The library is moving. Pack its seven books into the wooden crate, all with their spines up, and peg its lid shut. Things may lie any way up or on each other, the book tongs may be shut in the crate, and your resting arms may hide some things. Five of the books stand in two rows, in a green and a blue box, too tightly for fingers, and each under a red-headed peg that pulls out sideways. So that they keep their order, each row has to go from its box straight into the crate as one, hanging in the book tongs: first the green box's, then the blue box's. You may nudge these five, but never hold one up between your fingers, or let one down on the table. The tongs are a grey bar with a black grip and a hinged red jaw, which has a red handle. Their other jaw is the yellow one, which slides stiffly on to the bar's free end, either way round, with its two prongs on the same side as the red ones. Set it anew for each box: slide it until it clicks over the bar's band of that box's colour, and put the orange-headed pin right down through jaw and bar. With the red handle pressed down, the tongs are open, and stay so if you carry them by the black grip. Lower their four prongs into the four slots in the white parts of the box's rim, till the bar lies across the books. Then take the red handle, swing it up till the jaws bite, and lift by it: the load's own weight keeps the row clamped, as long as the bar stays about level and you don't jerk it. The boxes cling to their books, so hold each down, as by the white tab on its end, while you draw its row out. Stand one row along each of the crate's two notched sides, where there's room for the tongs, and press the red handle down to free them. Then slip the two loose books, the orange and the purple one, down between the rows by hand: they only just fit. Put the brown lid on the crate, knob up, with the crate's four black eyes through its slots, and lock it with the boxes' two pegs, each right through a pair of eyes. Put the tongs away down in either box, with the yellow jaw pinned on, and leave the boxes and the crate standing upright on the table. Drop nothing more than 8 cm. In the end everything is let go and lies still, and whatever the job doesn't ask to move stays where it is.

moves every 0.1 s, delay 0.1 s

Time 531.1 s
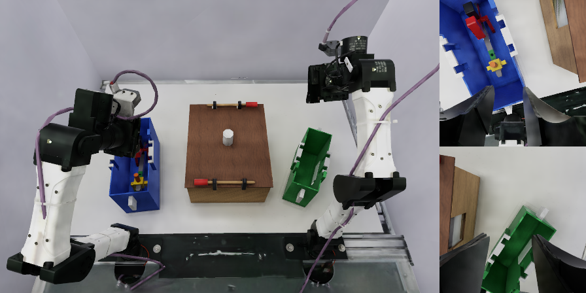C559 R573656386491578562599502512047 L442653345516577561597499475035

R516505506501514497500
R514504509501511497500
R512507511500508497500
R511508512500507496500
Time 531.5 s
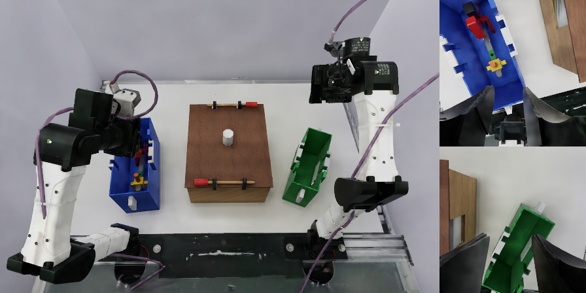C559 R575655385495578563600503505047 L442653345516577561597499475035

R510508512500506496500
R510508512500506496500
R508508511500505497500
R506508509499503498500
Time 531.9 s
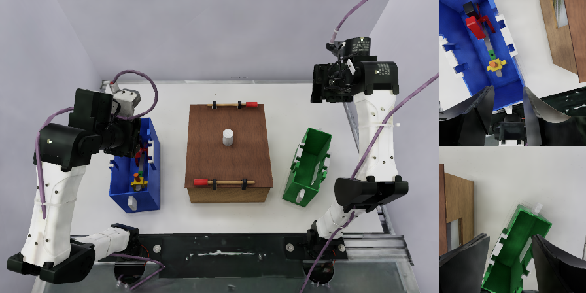C559 R577655386498577564600501502047 L442653345516577561597499475035

R503507507
R502505505
R501505503
R500502501
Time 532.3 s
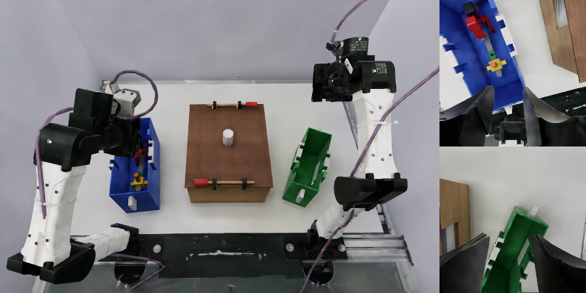C559 R578657388501578563600499500047 L442653345516577561597499475035

hold
hold
hold
hold
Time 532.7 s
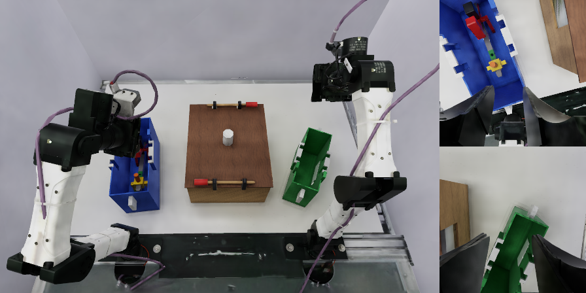C559 R578657388501578563600499500047 L442653345516577561597499475035

hold
hold
hold
hold
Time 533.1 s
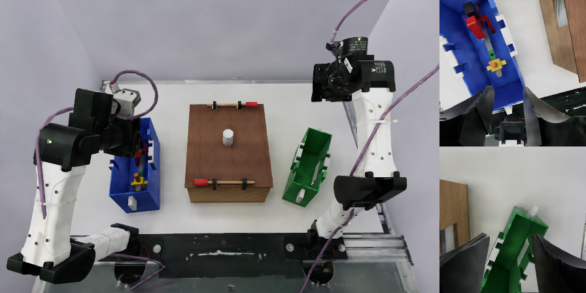C559 R578657388501578563600499500047 L442653345516577561597499475035

hold
hold
hold
hold
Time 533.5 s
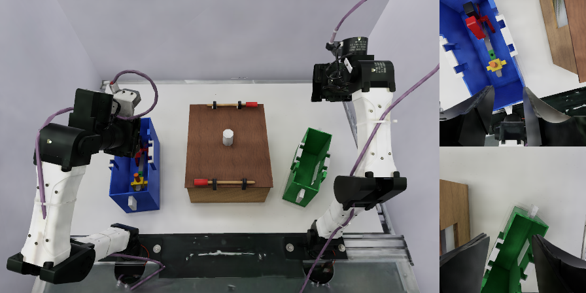C559 R578657388500578563600500500047 L442653345516577561597499475035

done
